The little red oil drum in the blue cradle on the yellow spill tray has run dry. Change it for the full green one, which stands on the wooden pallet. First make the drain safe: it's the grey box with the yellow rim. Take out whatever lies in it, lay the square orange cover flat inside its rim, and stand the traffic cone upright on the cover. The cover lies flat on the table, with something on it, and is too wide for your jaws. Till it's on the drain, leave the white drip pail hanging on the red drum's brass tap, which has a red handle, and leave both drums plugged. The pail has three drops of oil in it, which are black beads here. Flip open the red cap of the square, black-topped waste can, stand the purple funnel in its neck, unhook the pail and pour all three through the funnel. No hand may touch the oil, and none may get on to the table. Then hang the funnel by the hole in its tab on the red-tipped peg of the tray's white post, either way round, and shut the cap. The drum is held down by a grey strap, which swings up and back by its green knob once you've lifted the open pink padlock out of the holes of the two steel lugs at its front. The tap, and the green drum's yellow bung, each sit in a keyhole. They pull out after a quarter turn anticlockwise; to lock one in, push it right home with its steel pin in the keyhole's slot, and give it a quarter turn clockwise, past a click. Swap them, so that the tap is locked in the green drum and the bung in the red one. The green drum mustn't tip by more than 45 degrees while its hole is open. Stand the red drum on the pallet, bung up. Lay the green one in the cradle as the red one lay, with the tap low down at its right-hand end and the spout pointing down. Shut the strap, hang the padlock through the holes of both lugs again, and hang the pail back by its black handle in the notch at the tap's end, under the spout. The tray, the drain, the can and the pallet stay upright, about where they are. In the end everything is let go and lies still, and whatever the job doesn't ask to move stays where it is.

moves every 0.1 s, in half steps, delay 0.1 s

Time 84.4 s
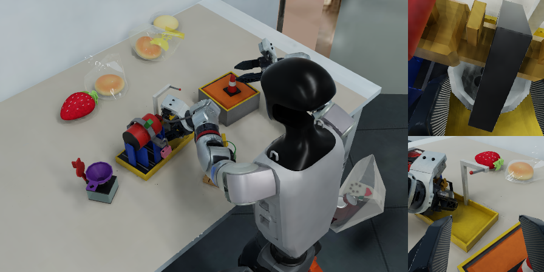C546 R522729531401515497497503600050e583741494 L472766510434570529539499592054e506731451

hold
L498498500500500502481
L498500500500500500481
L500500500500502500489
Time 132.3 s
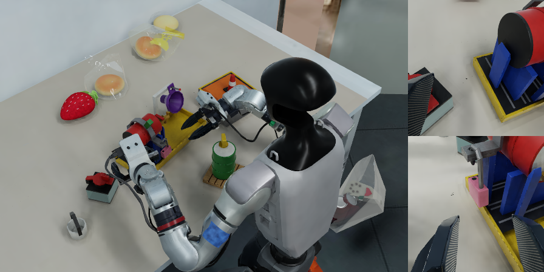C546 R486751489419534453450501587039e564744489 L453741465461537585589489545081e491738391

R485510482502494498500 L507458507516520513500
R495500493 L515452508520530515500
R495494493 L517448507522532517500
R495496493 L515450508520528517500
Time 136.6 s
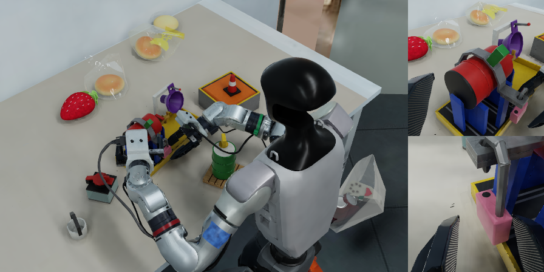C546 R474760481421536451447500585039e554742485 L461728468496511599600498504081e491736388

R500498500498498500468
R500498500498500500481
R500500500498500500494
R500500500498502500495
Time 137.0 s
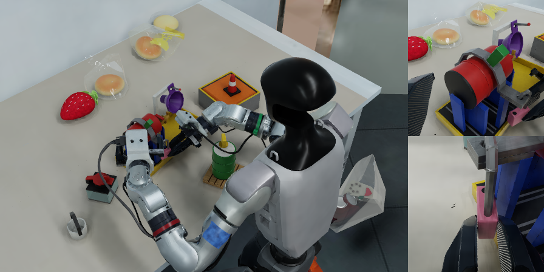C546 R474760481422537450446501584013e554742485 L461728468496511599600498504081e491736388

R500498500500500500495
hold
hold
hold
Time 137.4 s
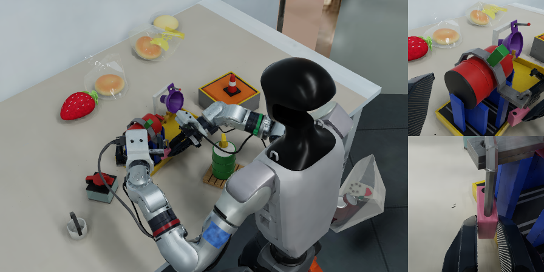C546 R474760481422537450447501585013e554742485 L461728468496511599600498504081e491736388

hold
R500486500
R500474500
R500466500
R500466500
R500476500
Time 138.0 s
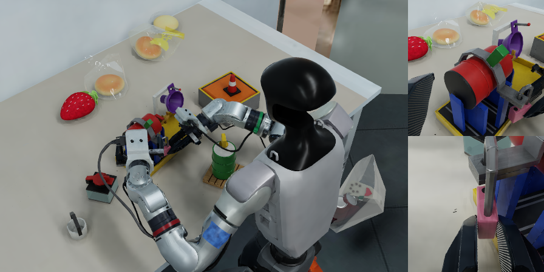C546 R474757481422537450447501585013e554742485 L461728468496511599600498504081e491736388

R500486502
R501494504
R503494505
R518496513
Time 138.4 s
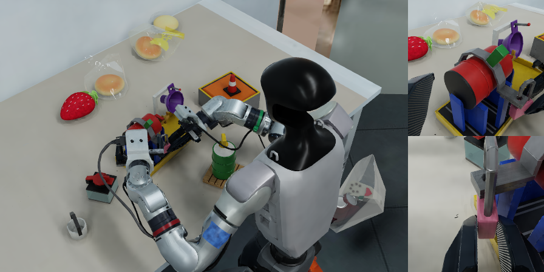C546 R474754481422537450446501584013e554741486 L461728468496511599600498504081e491736388

R531496523
R549496538498506502490
R556490547498510502490
R543490537498508502490
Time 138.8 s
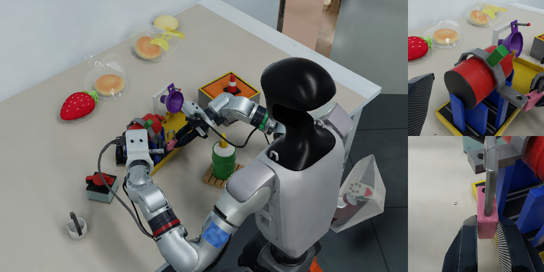C546 R480754485421537451448501586013e558743487 L461728468496511599600498504081e491736388

R539486538500512502490
R545488549500518500490
R557488563500524500490
R538488544500516500490
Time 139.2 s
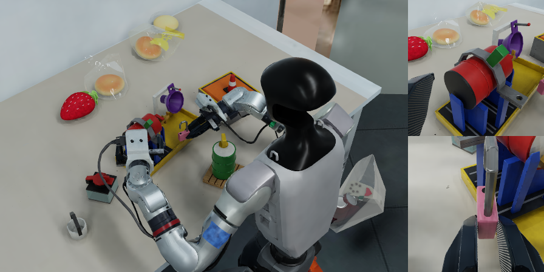C546 R488753493417537459456501590013e565744489 L461728468496511599600498504081e491736388

R543496539500518502490
R555504538498520500490
R572508549500526500490
R545500535502516500490
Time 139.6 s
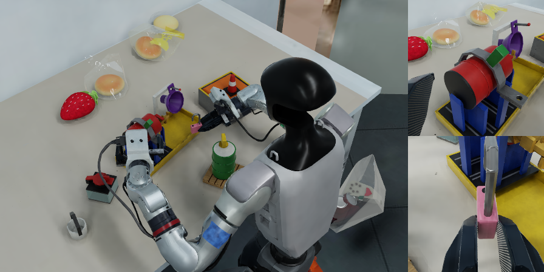C546 R497753500413537468466503594013e573746488 L461728468496511599600498504081e491736388

R548504533502516502490
R557510537500520500490
R574516543500526500490
R550504532502518500490
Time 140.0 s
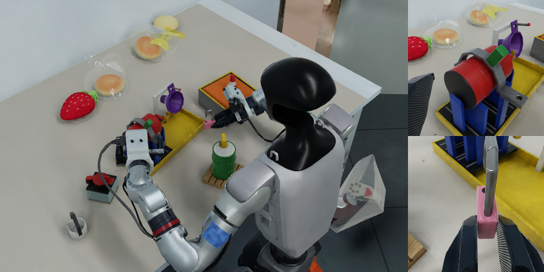C546 R506755505410537478477503597013e581748486 L461728468496511599600498504081e491736388

R552506532502516500490
R561510537502518500490
R576518544502524498490
R552508532504518501490
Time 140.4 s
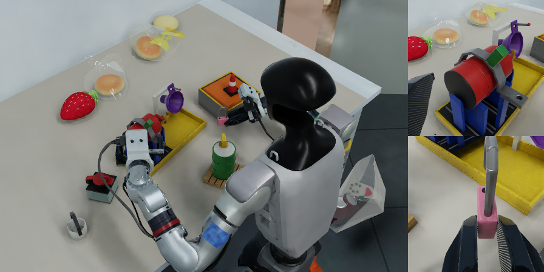C546 R516758511408538488488504599013e588749482 L461728468496511599600498504081e491736388

R554508532504518501490
R563512536502520500490
R579518542500524498490
R554510532502516498490
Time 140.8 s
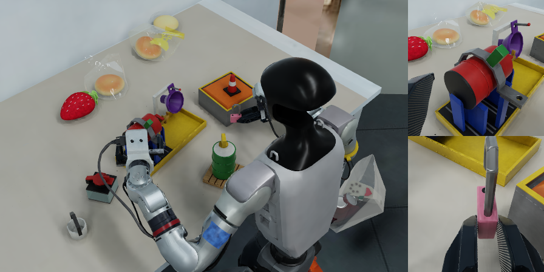C546 R526760516407537499500503600013e593749478 L461728468496511599600498504081e491736388

R556512532502516498490
R565516536500520498490
R583522542499526496490
R560514531501518496490
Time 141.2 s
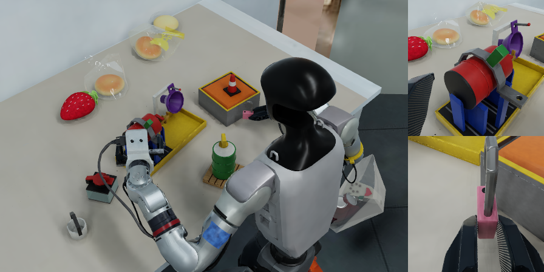C546 R535762521408537509511503599013e597749475 L461728468496511599600498504081e491736388

R558514529503516496490
R558514529500516498490
R562516529501518496490
R551512524501514496490
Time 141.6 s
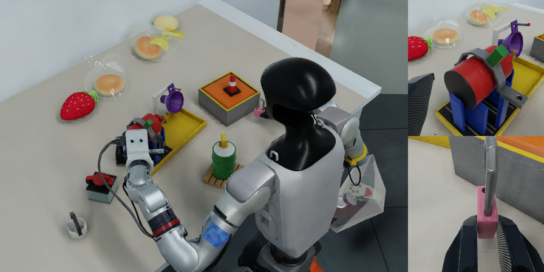C546 R544764526409538518521503598013e599748473 L461728468496511599600498504081e491736388

R540512516501510496490
R534514513501508496490
R529518508501506496490
R525522506
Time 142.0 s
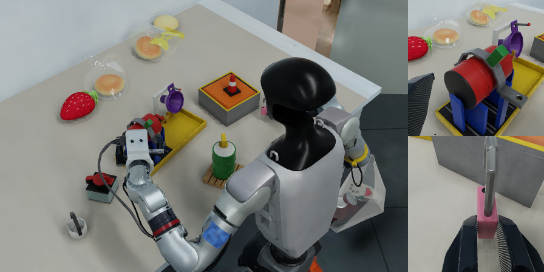C546 R549766529410538524526502596013e600748472 L461728468496511599600498504081e491736388

R520520503
R516520502
R514522500
R512524500
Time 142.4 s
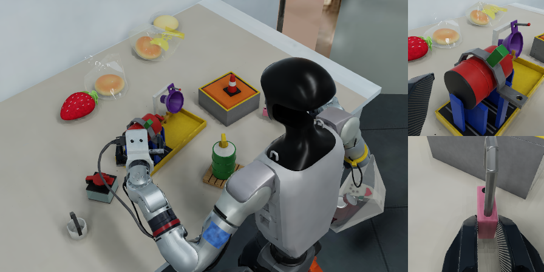C546 R550767530411538525527502596013e600748472 L461728468496511599600498504081e491736388

R510526497
R510522497
R510518497
R510512499
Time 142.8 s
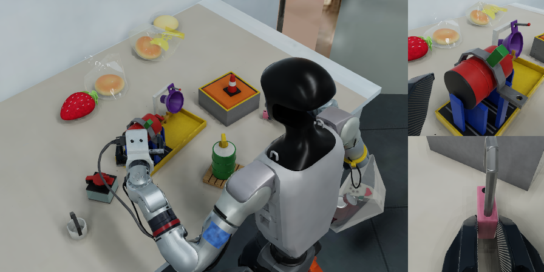C546 R550770530411538525527502596013e600749472 L461728468496511599600498504081e491736388

R510508499
R510508497
R510508497
R510508497
R510506497
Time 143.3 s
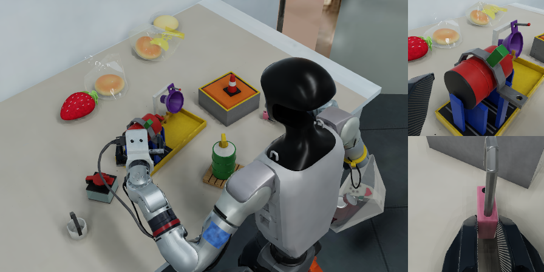C546 R550771530411538525527502596013e600749472 L461728468496511599600498504081e491736388

R508504499
R504502501
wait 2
R502500500500502500535 L495516523488490500500
R502500500500502500535 L487534547474482498500
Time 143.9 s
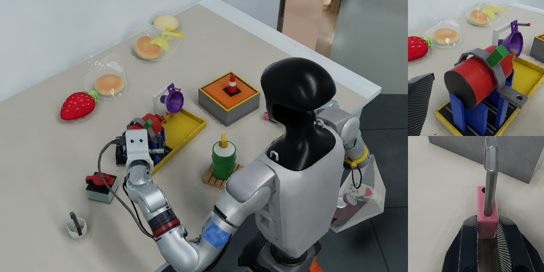C546 R551771529411539524527502596016e600749471 L461728469495512599600498505081e490735389

R502500500500500500526 L489550563464478497500
R500500500498500502507 L487558561462476494500
L492552541470482496500
L497540522479490495500
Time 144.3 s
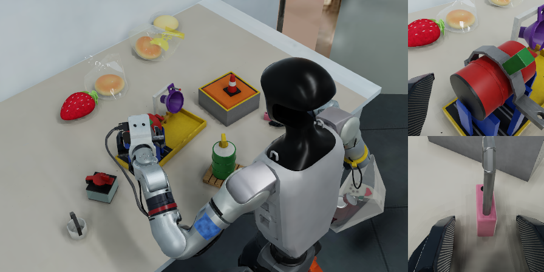C546 R551772529411539525528502596046e600748471 L458732479483528595598501518081e485734397

R521480493 L495522509488494496500
R542460486 L497508510494498497500
R544458486 L497504508
R524446475502490502500 L490490513
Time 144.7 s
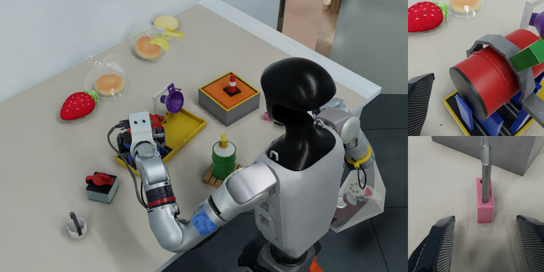C546 R557767528412540525528503596046e604747469 L457736481480535592598501521081e483734401

R510438461502484502500 L483480518
R504434456502480502500 L481478517
R485438453501476504500 L475472521496498499500
R469442453499470506500 L468466524
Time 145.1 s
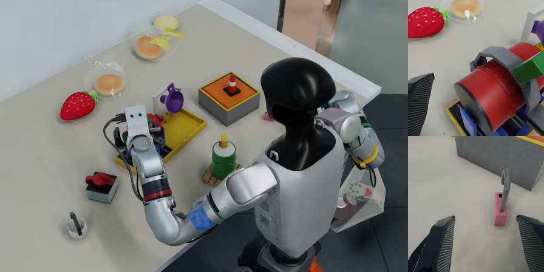C546 R557757521409538515517502599046e608743469 L455732484480535592598501521081e481731405

R464450454499470504500e520476515 L468470524
R456458457497468504500e514474526 L464476527494500497500
R444464455497464504500 L457474532
R449474464495472505500 L458482526
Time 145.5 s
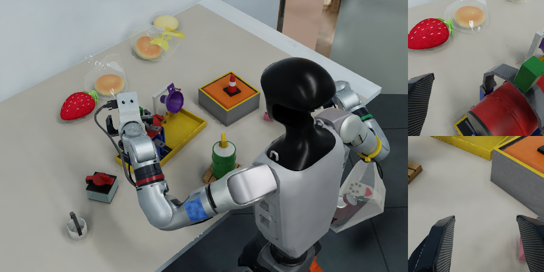C546 R550748514407536497497501600046e610740473 L449725490482537591598500520082e477725411

R449476464497470504500 L453490528
R445474462495468503500 L447492533496496501500
R452478467498470502500e490482541 L451496529494496501500
R455480465496470501500e490478541 L449508529492496501500
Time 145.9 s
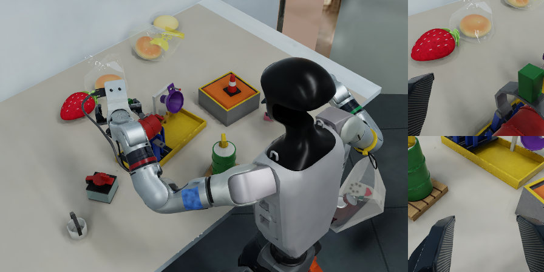C546 R541744509408533481481501598046e607739479 L443723495482537591598499520082e476719418

R454480467495472503500 L452510527493496503500
R452476469495474505500 L452514525493496503500
R472488482496484501500 L469510516495498503500
R478494487496486499500 L481508505496496501500
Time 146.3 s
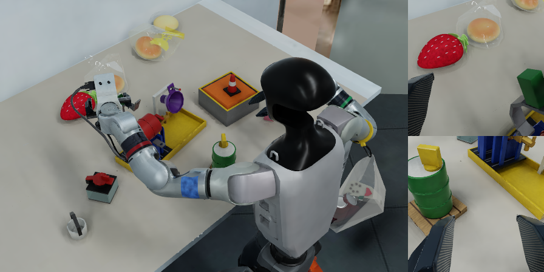C546 R533739503411531466464500593046e604737486 L437724500482538591598499520082e476714425

R479492489496488499500 L490504499495496503500
R477488489498486500500e488484525 L492504497495496503500
R483492489498490500500e493484519 L492504497495498503500
R485494492498492500500 L494504497495498503500
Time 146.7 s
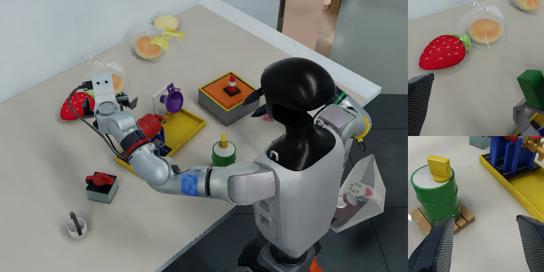C546 R529738500415532457455502589046e601735490 L435724501481538591598499520082e476713427

R485492494498492502500 L494504497
R486492496500492502500 L498504498
R486494496498494502500 L498502498
R488494496498494502500
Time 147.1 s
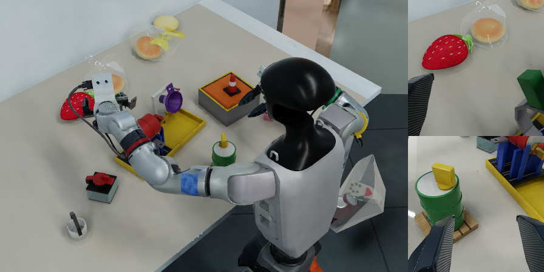C546 R527736499417530453451501587046e600734492 L435724501480539590598501521082e476713427

R492494499
R496496501e501492506
Re504492503
R497496504
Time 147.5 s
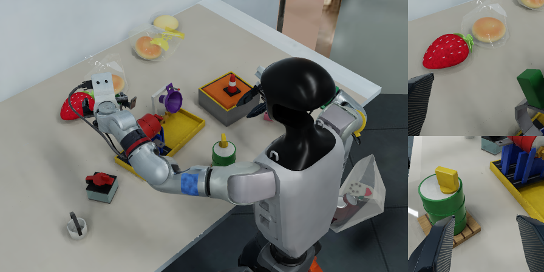C546 R526736498418530451449502586046e599733493 L435724501480539590598501521082e476713427

R497496504
R499498504
R499496504
R499496504
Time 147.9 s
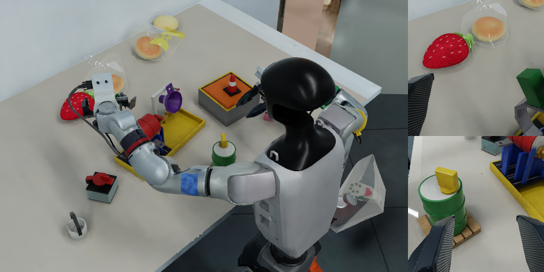C546 R526736498418530451449502586046e599733493 L435724500480539590598501521082e476713427

hold
hold
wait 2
L498498469
L497496441
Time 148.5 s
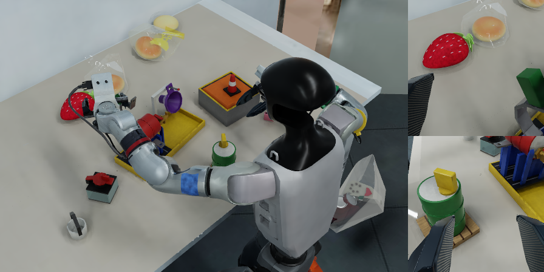C546 R525736499418529451449502586046e599733493 L434725499480541589598501522082e476714424

L500488433
L529472454510510499500
L538470449512512500500
L536476461512512500500
